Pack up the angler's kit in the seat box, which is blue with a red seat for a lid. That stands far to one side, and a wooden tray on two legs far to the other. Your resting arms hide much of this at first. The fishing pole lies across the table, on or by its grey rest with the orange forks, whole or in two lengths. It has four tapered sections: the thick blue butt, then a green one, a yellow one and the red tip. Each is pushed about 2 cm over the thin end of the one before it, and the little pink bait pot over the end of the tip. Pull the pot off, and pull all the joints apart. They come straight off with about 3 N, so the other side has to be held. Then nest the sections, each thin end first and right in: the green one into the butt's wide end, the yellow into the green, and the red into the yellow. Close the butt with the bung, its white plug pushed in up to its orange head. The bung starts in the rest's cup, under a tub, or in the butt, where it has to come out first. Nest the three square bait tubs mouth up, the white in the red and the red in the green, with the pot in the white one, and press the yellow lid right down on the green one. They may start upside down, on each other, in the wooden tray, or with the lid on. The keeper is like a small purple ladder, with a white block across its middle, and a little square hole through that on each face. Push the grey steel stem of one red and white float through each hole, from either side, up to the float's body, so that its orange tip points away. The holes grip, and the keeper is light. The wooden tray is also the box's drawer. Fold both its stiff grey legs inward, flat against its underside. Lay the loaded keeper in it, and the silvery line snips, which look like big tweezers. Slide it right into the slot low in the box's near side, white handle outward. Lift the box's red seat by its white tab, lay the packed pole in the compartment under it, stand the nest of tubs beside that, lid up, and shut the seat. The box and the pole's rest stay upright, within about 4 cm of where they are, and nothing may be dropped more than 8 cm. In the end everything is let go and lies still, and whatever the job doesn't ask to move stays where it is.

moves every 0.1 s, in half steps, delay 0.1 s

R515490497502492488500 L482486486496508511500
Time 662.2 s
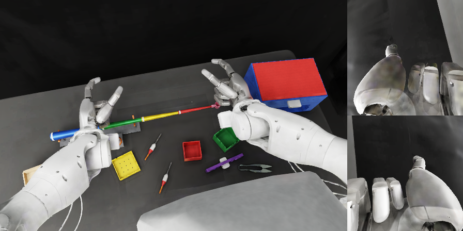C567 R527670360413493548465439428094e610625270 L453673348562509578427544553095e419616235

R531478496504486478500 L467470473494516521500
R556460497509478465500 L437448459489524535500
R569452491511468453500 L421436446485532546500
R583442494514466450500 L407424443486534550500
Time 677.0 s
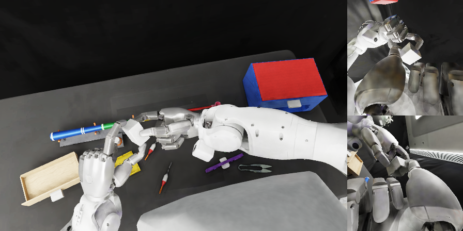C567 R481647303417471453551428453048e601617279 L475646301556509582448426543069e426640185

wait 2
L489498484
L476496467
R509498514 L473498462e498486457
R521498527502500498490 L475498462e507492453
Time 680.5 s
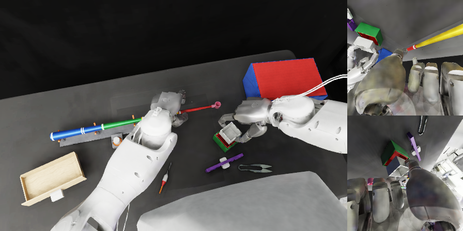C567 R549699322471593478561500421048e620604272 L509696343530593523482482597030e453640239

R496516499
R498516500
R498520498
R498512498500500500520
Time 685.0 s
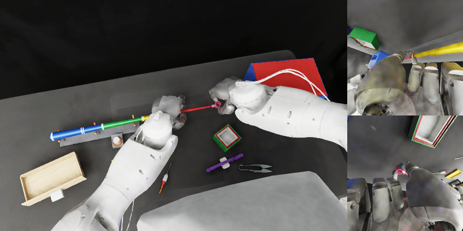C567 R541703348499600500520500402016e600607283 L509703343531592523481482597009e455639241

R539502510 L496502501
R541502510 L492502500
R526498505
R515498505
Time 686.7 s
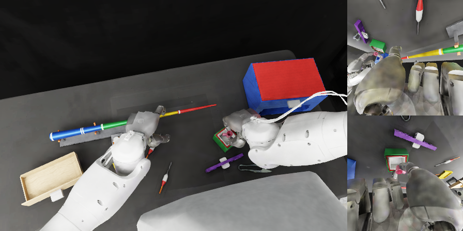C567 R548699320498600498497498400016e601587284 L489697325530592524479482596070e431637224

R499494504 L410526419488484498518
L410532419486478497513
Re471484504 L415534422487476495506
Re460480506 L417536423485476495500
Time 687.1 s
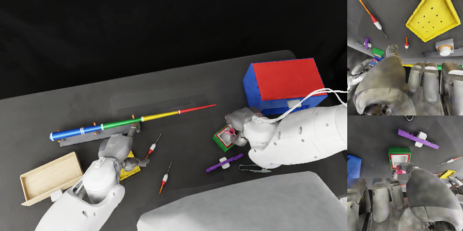C567 R549698321500600499496499400016e594581286 L470702307530593520466491593091e419633209

R497498504 L440526443489482496500
L459518461492488498500
Re469486504 L479508482496494499500
Re469486504 L493502495
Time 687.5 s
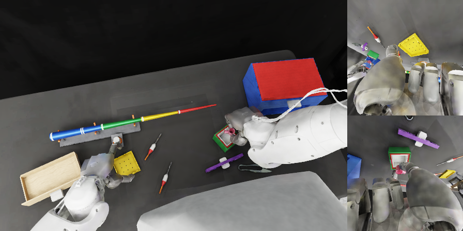C567 R549698321500600499496499400016e590579287 L459707297530594516455499589091e414630200

R498496502
hold
hold
hold
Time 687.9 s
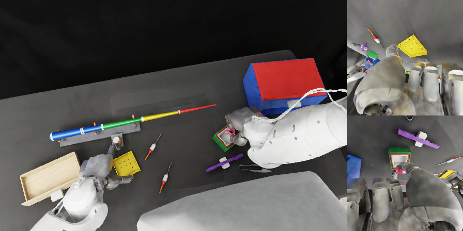C567 R549698321500600500496500400016e588578287 L458707296530594516455499589091e414629200

hold
hold
hold
hold
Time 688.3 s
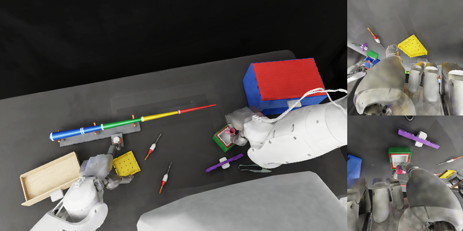C567 R549698321500600500496500400016e587577287 L458707296530594516455499589091e415630200

R500500500502492500490 L502520500
R500500500502484500490 L504540503498498498500
R500500502500474500490 L506536501
R501500504500468500490e476486499 L504526501
R502498502500474500490e473486501 L502514500500502500460
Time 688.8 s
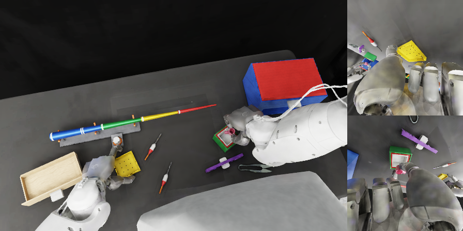C567 R549698321499600500511500401016e586576287 L458714297531594516454500589091e417632201

R497496504502482500490 L502504500500502500460
R500500502502492500490 L500500500500500500460
L500500500500500500460
L500500500500500500460
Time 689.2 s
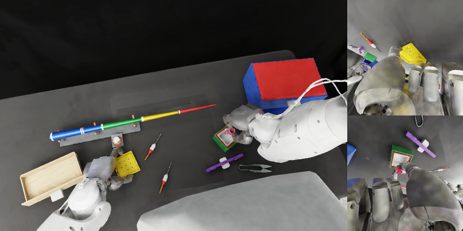C567 R549698322499600501522501402016e583576287 L459715297531594516454500589071e417633201

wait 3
R498518498498498500490
R496538497
R497538495
R499528496
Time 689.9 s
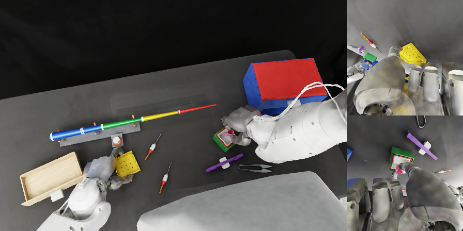C567 R549702322499600500523500403016e583579288 L459715297531594516454500589071e417633201

R500512498500500500515
R500502500500500500515
R500500500500500500513
hold
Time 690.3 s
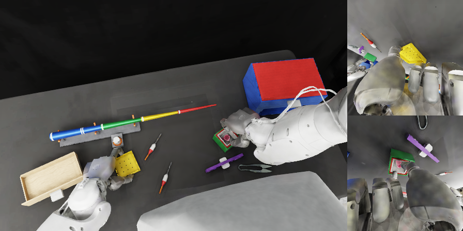C567 R549705321499600500523500403026e582581288 L459715297531594516454500589071e417633201

hold
hold
hold
hold
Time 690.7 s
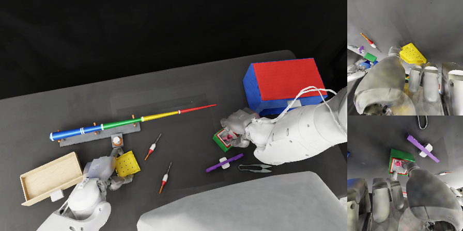C567 R549705321499600500523500403026e582581288 L459715297531594516454500589071e417632201

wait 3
R500474500 L500478500
R498448500500500502500 L500458500
R473426501508500524509 L511434506491500482490
R452414497513498545509 L522418512483498464490
R440410492519496559515 L527410520476498455490
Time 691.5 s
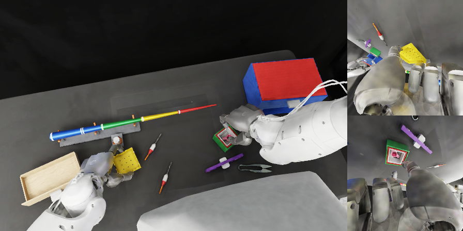C567 R543691320482598505523509403034e590575286 L461702298544589510454513588071e414629201

R431410490521498567512 L535406521472500446490
R429414490521498569517e589546481 L537404521472500444490
R429414488521496569513e626596462 L537404521470498443490
R435416489519498569517 L539404522470498443490
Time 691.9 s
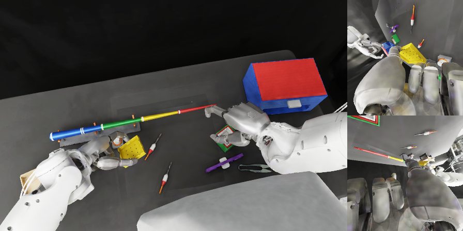C567 R525670318434573517516536408055e606584280 L469681302577563493467550580071e412626206

R441422490517500569512 L539406522472498444490e503492537
R440426486517500567516e551670426 L539406522472498444490e500488541
R436426485519500569513e512684419 L536404523472500444490
R432422485521498571516e473696407 L537406521472500444490
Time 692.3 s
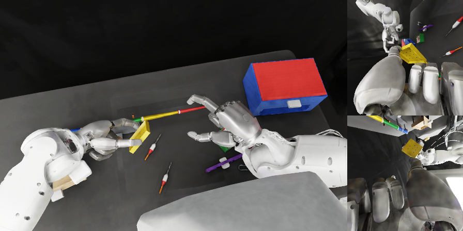C567 R511653316408533523497552415077e618614267 L477661307597521485494575565071e414625213

R430418484519498577511e431696403 L539406522472498444490
R445432489515500568511e417664414 L537412521474498448490e497478536
R461452490510502553507e417618433 L533420517475500452490e491470533
R479486492502500523500 L519434516481498464490
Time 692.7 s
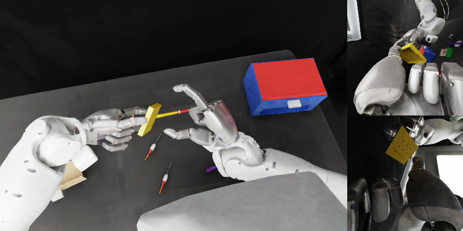C567 R500639314403492523477557421090e610639256 L485644310597482485523583550071e415624219

R493496496 L518454512485500473490
L511478506493500484490
Re495512485 L504494503e493486507
Re495512485 Le491484504
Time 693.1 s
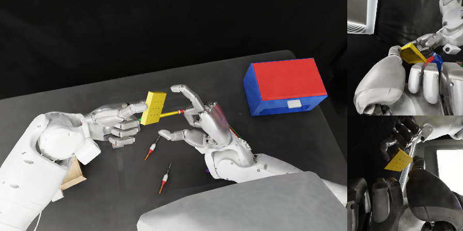C567 R498638314404486523474556421092e605645253 L488636312593465488537582543071e416623222

L498496502
hold
hold
hold
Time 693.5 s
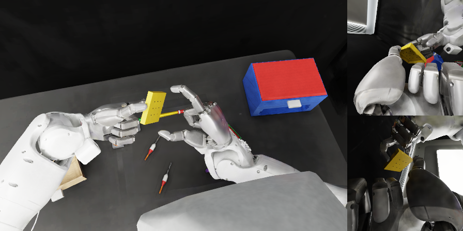C567 R498638314404486523473555421092e605646252 L487635312593465488537582543071e415622222

hold
hold
hold
R487502506500502500500
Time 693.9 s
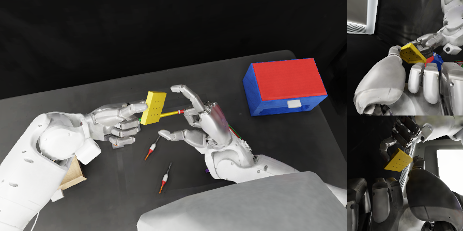C567 R498638313404486523474555421092e604646251 L487635312593465488537582543071e415622222

R474502509498504500500
R472500509
R474498507e465526479
R478496506e467530471
